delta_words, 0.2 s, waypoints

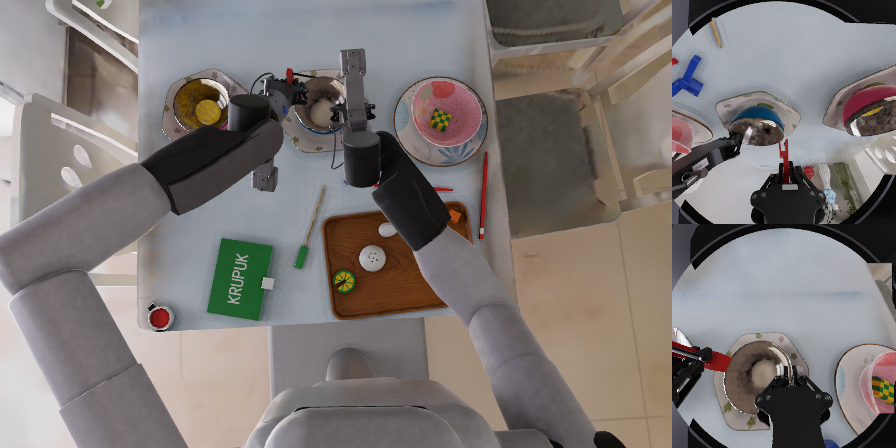R 29 947 399, -5 75 66, 100 2 5, 6. L -87 878 410, 14 75 64, -98 0 21, 10. Camera 1012, 0 99 15, 100 0 0

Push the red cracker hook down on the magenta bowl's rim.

R right 0 open 12 L left 35 up 19 away 5 tipaway 1 cw 4 tipright 1 close 10
